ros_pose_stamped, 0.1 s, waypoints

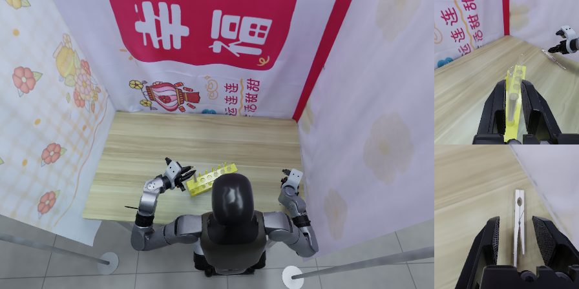R 248 -289 54, 67 -36 -65, -47 -88 0, 36. L 232 138 237, 55 -78 -31, -82 -58 1, 14. Camera -178 47 1137, 50 -1 -87, -3 -100 -1
right_pose: {position: {x: 0.2477, y: -0.2887, z: 0.0545}, orientation: {x: 0.881, y: -0.220, z: 0.407, w: 0.103}}
right_gripper: {position: 0.0364}
left_pose: {position: {x: 0.2318, y: 0.1378, z: 0.2372}, orientation: {x: 0.720, y: -0.367, z: 0.520, w: 0.275}}
left_gripper: {position: 0.0145}

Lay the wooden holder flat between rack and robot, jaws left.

right_pose: {position: {x: 0.2464, y: -0.2995, z: 0.0522}, orientation: {x: 0.877, y: -0.239, z: 0.402, w: 0.114}}
right_gripper: {position: 0.0371}
left_pose: {position: {x: 0.2323, y: 0.1376, z: 0.2392}, orientation: {x: 0.721, y: -0.367, z: 0.518, w: 0.278}}
left_gripper: {position: 0.0000}
